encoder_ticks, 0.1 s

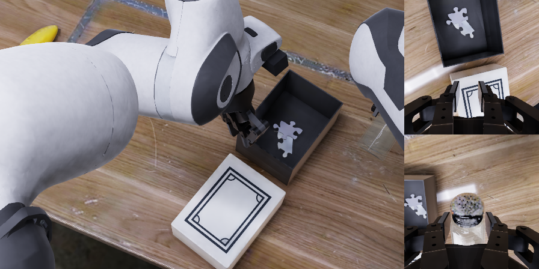R joints 5 23 8 -102 -1 120 -17, 609 -101 189, -8 2 -100, -25 -97 0, 41. L joints -5 8 -6 -131 -20 139 -15, 511 109 153, -3 -25 -97, -43 -87 23, 24. Camera 106 7 1046, 38 16 -91, 39 -92 0
2108,2308,2143,884,2036,3418,1859,41,1986,2141,1978,555,1818,3625,1877,24

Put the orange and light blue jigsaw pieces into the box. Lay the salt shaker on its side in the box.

2168,2346,2146,928,2022,3412,1934,1,2012,2103,1970,511,1788,3607,2121,24
